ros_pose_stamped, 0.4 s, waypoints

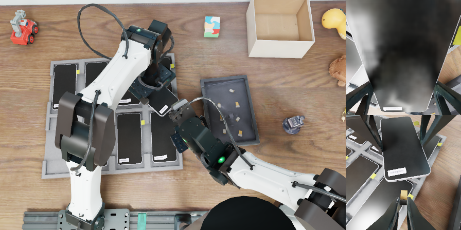R 276 15 98, 67 45 -60, 55 -84 -1, 11. L 364 80 92, -8 -6 -99, 71 -71 -1, 76. Camera 18 15 885, 33 1 -94, 0 -100 -2
right_pose: {position: {x: 0.2757, y: 0.0151, z: 0.0980}, orientation: {x: -0.857, y: -0.254, z: -0.429, w: 0.133}}
right_gripper: {position: 0.0113}
left_pose: {position: {x: 0.3643, y: 0.0799, z: 0.0919}, orientation: {x: 0.923, y: 0.381, z: -0.048, w: 0.015}}
left_gripper: {position: 0.0760}

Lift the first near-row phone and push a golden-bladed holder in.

right_pose: {position: {x: 0.2777, y: 0.0170, z: 0.0860}, orientation: {x: -0.863, y: -0.256, z: -0.416, w: 0.127}}
right_gripper: {position: 0.0000}
left_pose: {position: {x: 0.3641, y: 0.0800, z: 0.0918}, orientation: {x: 0.924, y: 0.378, z: -0.048, w: 0.016}}
left_gripper: {position: 0.0600}
